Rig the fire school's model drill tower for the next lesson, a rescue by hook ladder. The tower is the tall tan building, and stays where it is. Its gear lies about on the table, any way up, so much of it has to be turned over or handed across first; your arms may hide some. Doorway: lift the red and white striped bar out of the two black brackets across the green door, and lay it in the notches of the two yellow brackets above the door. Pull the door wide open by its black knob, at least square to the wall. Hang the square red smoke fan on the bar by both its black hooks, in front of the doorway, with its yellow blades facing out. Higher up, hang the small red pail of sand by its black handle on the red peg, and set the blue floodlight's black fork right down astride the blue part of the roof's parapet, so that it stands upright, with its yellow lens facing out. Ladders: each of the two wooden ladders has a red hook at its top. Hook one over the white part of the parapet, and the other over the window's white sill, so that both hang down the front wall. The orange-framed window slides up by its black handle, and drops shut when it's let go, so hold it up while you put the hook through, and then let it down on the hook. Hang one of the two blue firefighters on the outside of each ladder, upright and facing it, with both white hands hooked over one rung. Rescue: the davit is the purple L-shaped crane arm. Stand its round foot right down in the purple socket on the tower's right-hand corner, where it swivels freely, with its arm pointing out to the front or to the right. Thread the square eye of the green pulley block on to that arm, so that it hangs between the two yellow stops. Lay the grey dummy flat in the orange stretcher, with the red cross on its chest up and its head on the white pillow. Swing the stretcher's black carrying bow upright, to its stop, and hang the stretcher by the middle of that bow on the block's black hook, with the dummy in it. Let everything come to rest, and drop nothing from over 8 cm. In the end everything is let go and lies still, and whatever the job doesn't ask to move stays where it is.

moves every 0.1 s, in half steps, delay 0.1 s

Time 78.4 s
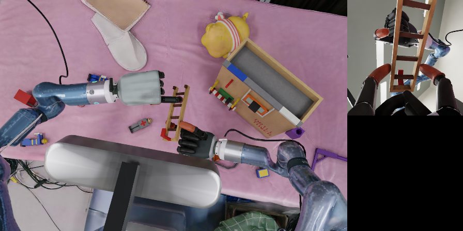C579 R500719283430433525436575518047e577666231 L495709298562578502578438493057e395682256

L498500500498500500507
L506508501498502500507
L508510501500502500505
L508510497
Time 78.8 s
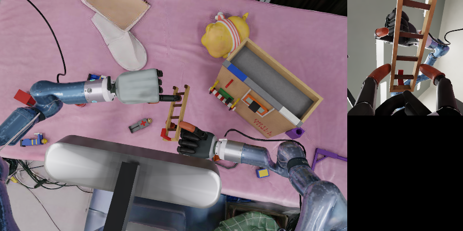C579 R500719283430433525436575518047e577666231 L495709298562578501578438493060e394681257

L508512497
L508512499
L506508499
R502498502498498498490 L502504498
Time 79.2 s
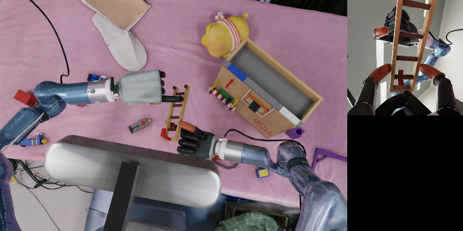C579 R500719283430433525436575518047e576665231 L496710298562578501578438493060e396683257

R502496502495496497490
R504498501
R502500502
R502500500
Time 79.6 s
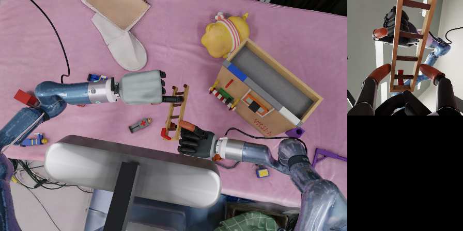C579 R500718284429435525436576515047e576664231 L496711298562578501578438492060e396683257

hold
hold
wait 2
L504504499
L508508501
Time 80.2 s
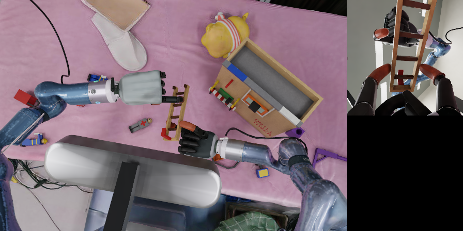C579 R500718284428435525437576515047e576664231 L496711298562578501578438492060e396683257

L508510501
L506510501
L506510501498498500500
L506510501
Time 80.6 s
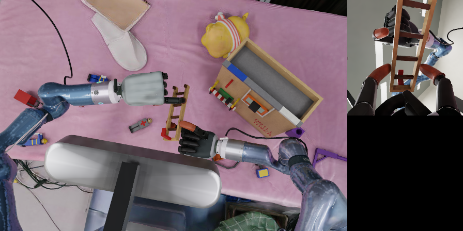C579 R500718284428435525437576515047e576664231 L497713298562578501578438493060e398684257

L509510502
L509512502
L508508501
L506508501
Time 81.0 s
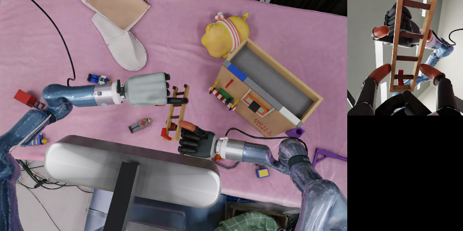C579 R500718284428435525437576515047e576664231 L499715298562579501578438494060e399686257

L509510502
L508510501
L508508501
L508510501
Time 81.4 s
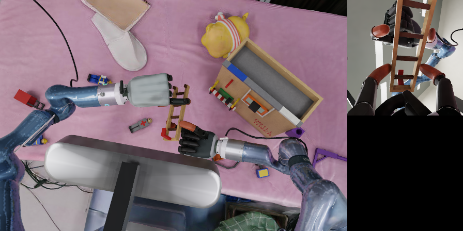C579 R500718284428435525437576515047e576664231 L500717298562579501578438494060e401687257

L506508501
L502502502500500500460
L500498502500500500460
L500498502500500500460
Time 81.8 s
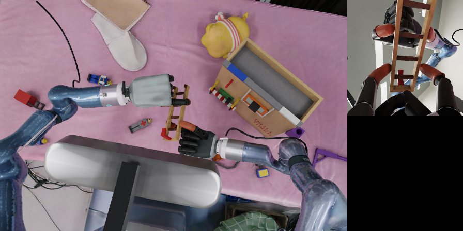C579 R500718284428435525437576515047e576664231 L501718298562579501578438494045e403687257

L500498502500500500460
L500498502500500500460
hold
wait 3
R500502500500500500523
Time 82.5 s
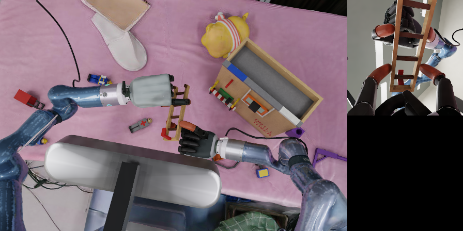C579 R500718284428435525436576515047e576664231 L501718298562579501578438494045e403687257

R500502500500500500523
R500502500500500500518
R500500500500500502506
hold
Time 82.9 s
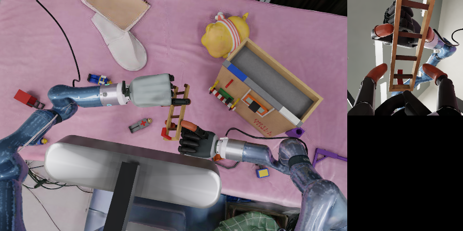C579 R500718284428435525437576515058e576664231 L501718298562579501578438493045e403687257

hold
hold
R513510495
R526524489
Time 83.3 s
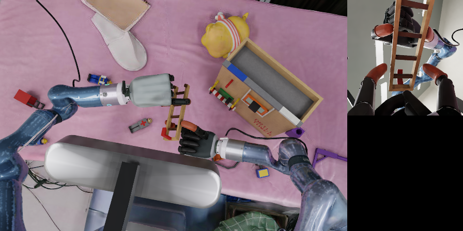C579 R501719284429434525436575515059e576665231 L501718298562579501578438494045e403687257

R532534486
R530532486
R524528489
R521522492502500500500
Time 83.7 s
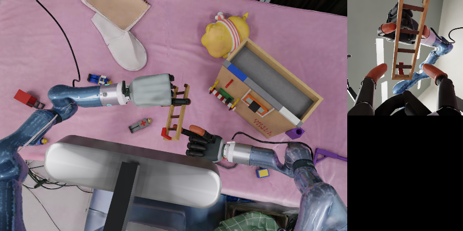C579 R507724281429434525436575516059e577670229 L501718298562579501578438494045e403687257

R515518493
R504506497500500500496
R494496501
R491492504
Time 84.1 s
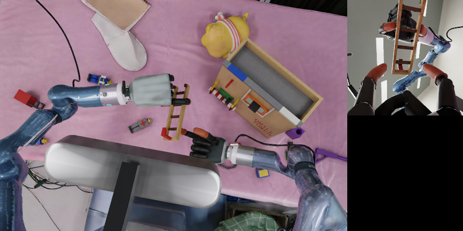C579 R509727280429434525436575516059e577673228 L501718298562579501578438494045e403687257

R493490507
R493490507
R493490507
R495494505 L500502498
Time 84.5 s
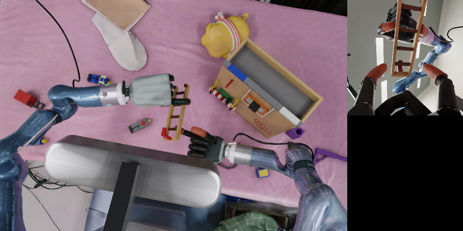C579 R507725281429434524436575516059e577672229 L501718298562579501578438494045e403687257

R499496504 L502502498
hold
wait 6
R496496501
R494494501
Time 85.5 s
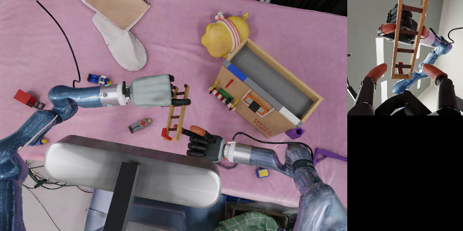C579 R507724281429434525436575516059e577671229 L502718298562579501578438494045e403688257

R492492503
R494496503
R494494501
R494494501
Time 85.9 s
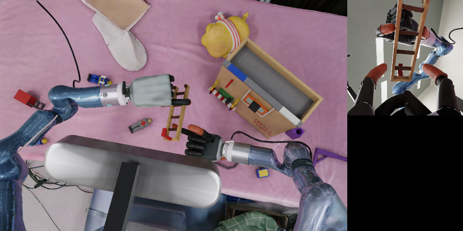C579 R505723282429434525436575516059e577670230 L502718298562579501578438494045e403688257

R492492503
R494496503
R494496503
R494494501
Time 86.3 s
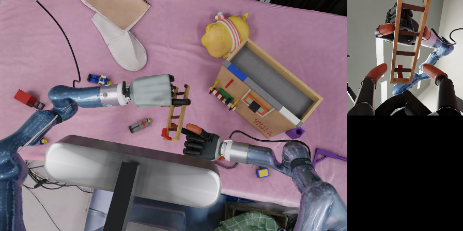C579 R504722282429434525436575516059e577669230 L502718298562579501578438494045e403688257

R492492501
R494494501
R494494503
R494494503
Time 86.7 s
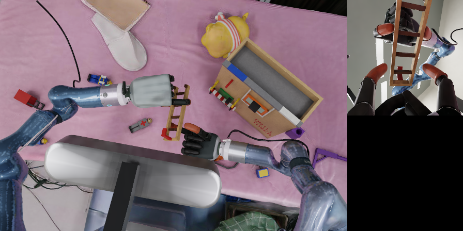C579 R503721283429434525436575516059e577667230 L502718298562579501578438494045e403688257

R492492503
R494494501
R494494501
R494494503
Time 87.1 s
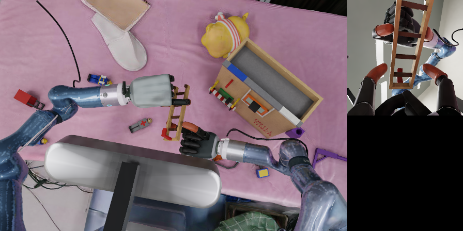C579 R501720283429434525436575516059e576666231 L502718298562579501578438494045e403688257

R494494503
R496496501502500500460
R498500500502500500460
R500500500502500500460
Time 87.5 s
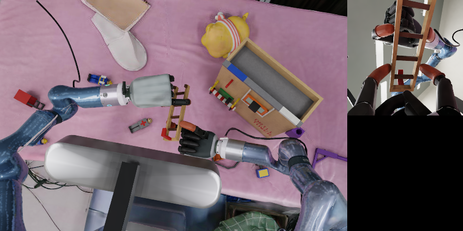C579 R500719284429434524436575516047e576665231 L502719298562579501579439493045e403688257

R500500500500500500460
R498500500500500500460
hold
hold
R500500500
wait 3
L500500500500502500523
L500500500500502500523
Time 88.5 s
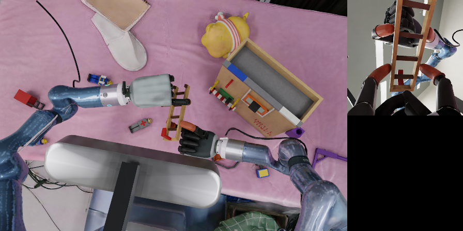C579 R500719284429434524436575517047e576665231 L502718298562579501579438494045e403688257

L500500498500500500519
L498504502500498502506
L497504505
L498502502
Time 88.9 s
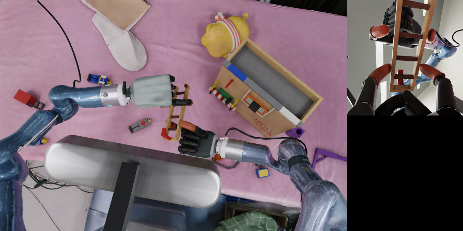C579 R500719284429434524436575517047e576665231 L502718298562578500578438494057e403687257

hold
L488486500
L476470500
L470462502
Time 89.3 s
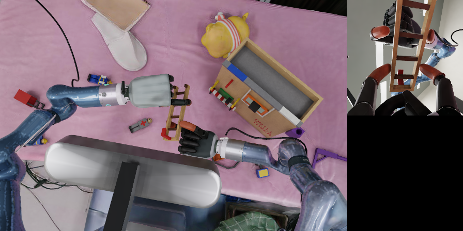C579 R500719284429434524436575517047e576665231 L500716298562579500579439493057e401686257

L472464503
L476470502
L480476504
L486480503
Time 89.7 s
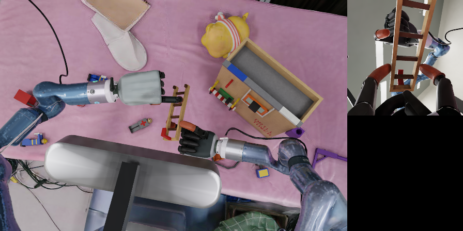C579 R500719284429434524436575517047e576665231 L495710298561579500579439493057e395683256

L496494503500500500507
L506506501500500500507
L510510498500500500505
L508508499
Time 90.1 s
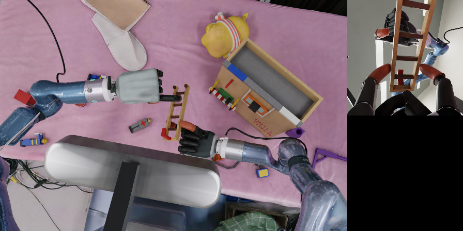C579 R500719284429434524436575517047e576665231 L495709298561579501579439493060e394682256

L506510501
L508510501
L506506497
L504502497
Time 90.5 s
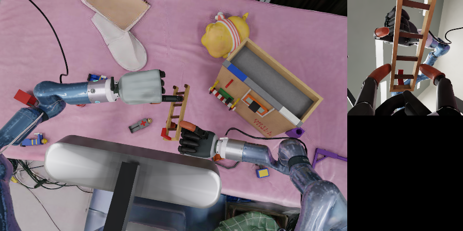C579 R500719284429434524436575517047e576665231 L496711298561579501579439493060e396683257

R502498500496498499490
hold
R500496502
hold
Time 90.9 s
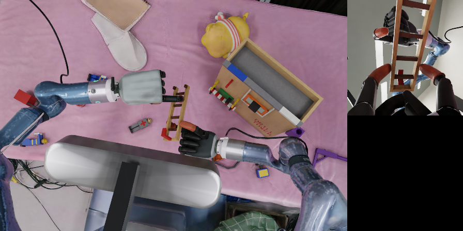C579 R501719284428435525436576515047e576665231 L496711298561579501579439493060e396683257

hold
hold
hold
hold
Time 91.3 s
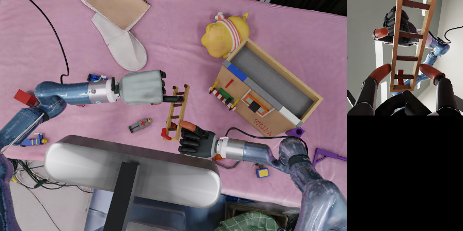C579 R501718284428435525437576515047e576665231 L496711298561579501579439493060e396683257

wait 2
L502506500
L506510501
L506510501
L508508501
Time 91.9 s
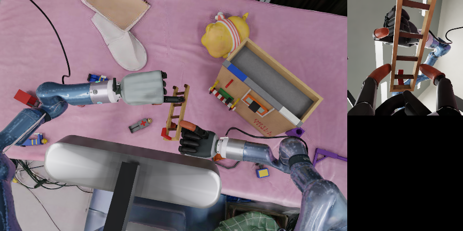C579 R501718284428435525437576515047e576665231 L497712298561579501579439493060e397684257

L508510501500500498500
L506508499
L506508499
L506508501
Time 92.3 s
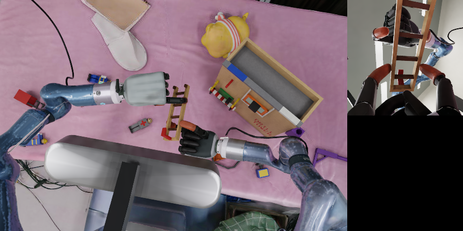C579 R501718284428435525437576515047e576665231 L498714298562579501578438493060e399685257

L506508501
L506508501
L508508501
L508506501
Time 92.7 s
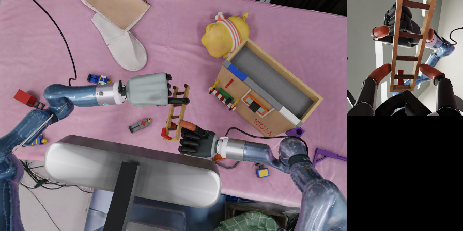C579 R501718284428435525437576515047e576665231 L500716298562579501578438493060e401687257

L506508501
L506508501
L506506501
L502500502500500498460
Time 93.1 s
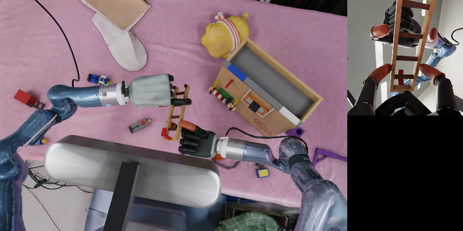C579 R501718284428435525437576515047e576665231 L501718298562579500578438493060e403688257

L500498502500500498460
L500498502500500500460
L500498502500500500460
L500496502500500500460
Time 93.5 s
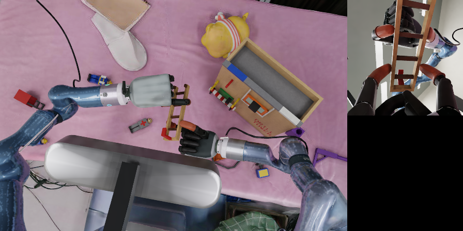C579 R501718284428435525437576515047e576664231 L502718298562578500578438493045e403688257

hold
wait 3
R500502498502500500523
R500502498502500500523
R500502498500500500518
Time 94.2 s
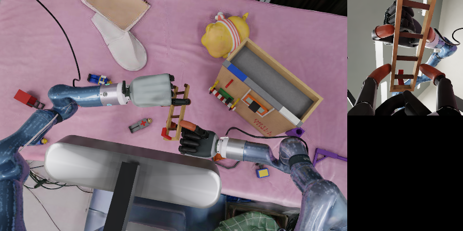C579 R501718284428435525437576515052e576665231 L502718298562578500578438493045e403688257

R500498498498500502506
hold
hold
hold
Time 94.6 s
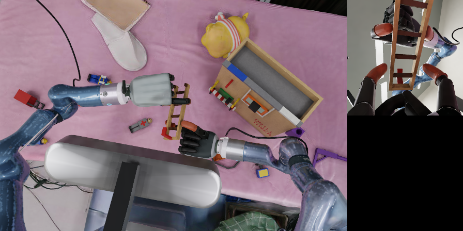C579 R501718284428435525436576515059e576665231 L502718298562578500578438493045e403688257

R513512495
R527526491
R532536488
R530532486
R524526489502500500500
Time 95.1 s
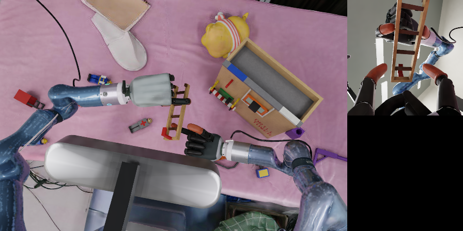C579 R506723282429435525436575515059e577669230 L502718298562578500578438493045e403688257

R521522490
R515518493
R504506497500500500496
R494496503
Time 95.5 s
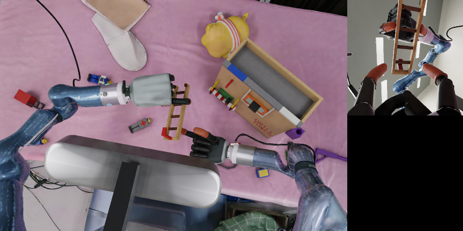C579 R509727280429434524436575516059e577673228 L502718298562578500578438493045e403688257

R491490504
R491488506
R493490505
R493490507
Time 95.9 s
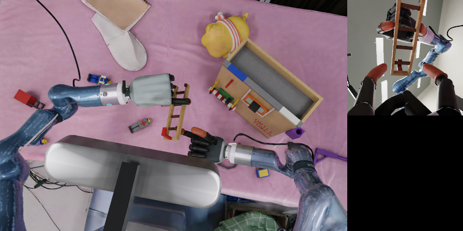C579 R507726281429434524436575516059e577672229 L502718298562578500578438493045e403688257

R497492505 L500502498
R499496504 L500504498
hold
hold
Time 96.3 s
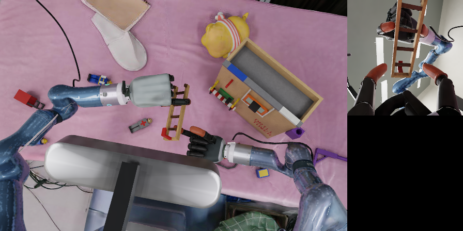C579 R507725281429434524436575516059e577671229 L501718298562578500578438493045e403688257

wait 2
R497496505
R495492505
R492490503502502502500
R496494503
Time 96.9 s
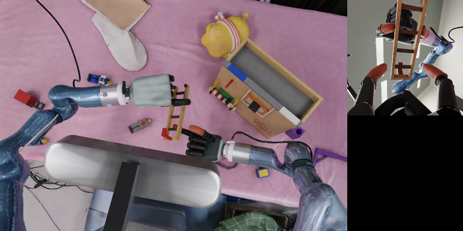C579 R506724282429434524436575516059e577671229 L502718298562578500578438493045e403688257

R496494503
R494494503
R493492505
R496494503
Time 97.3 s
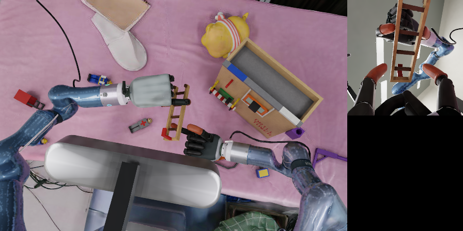C579 R504723282429434524436575517059e577670229 L502718298562578500578438493045e403688257

R496492503
R494492503
R492490503
R494494503
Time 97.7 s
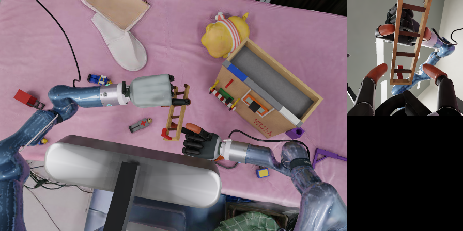C579 R504722283429434524436575517059e577669230 L502718298562578500578438493045e403688257

R494492503
R494492503
R492490503
R496494503
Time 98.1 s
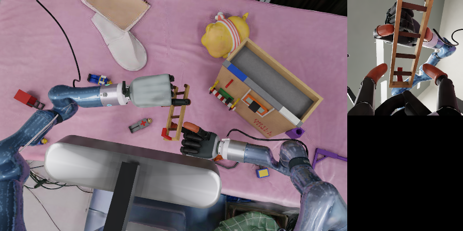C579 R502721283429434524436575517059e577668230 L502718298562578500578438493045e403688257

R496492503
R494492503
R492490503
R496494501502500500460
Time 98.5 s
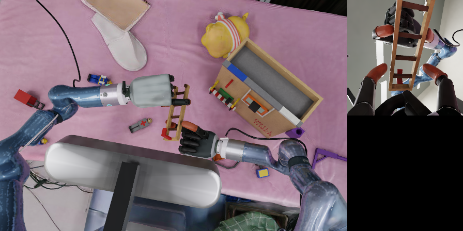C579 R501719284429434524436575517059e576667231 L502718298562578500578438493045e403688257

R500498500502500500460
R500500500500500500460
R500500500500500500460
R500500500500500500460
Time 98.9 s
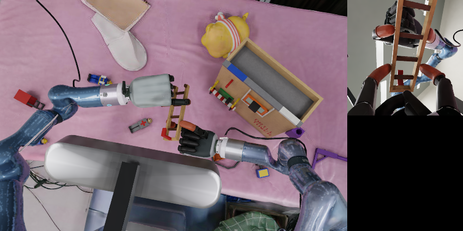C579 R500719284429434524436575518047e576666231 L501719298562579501578438493045e403688257

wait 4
L502498498500502500523
L502498500500502500523
L502498498500500500519
L496504503500498502506
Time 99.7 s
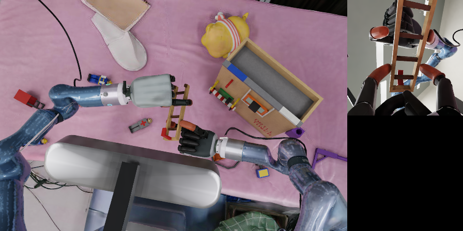C579 R500719284429434524436575518047e576666231 L502718298562578499578438493056e404688257

L497504505
L498504502
L500500500
L489486498
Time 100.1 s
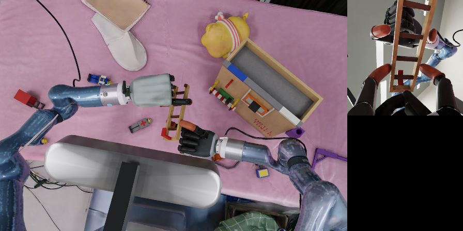C579 R500719284429434524436575518047e576666231 L502718298562579500578438493057e403688257

L478472500
L472468503
L472466503
L482480503
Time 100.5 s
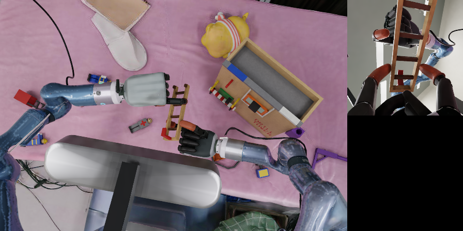C579 R500719284429434524436575518047e576666231 L498713297562579500578438493057e399685257

L493494505
hold
hold
R506492499495502505490 L506480501504500499500
R510486500491506508490 L511460502506502499500
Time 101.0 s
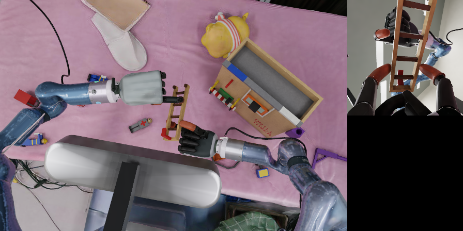C579 R500719284430433524436574517047e577666230 L496711298562579500578438493057e396683257

R522480500488512510490 L515440503506502501500
R533476500486514513490 L519432503508500501500
R529480501488512510490 L514442501508500501500
R531482500488512510490 L514446501506500501500
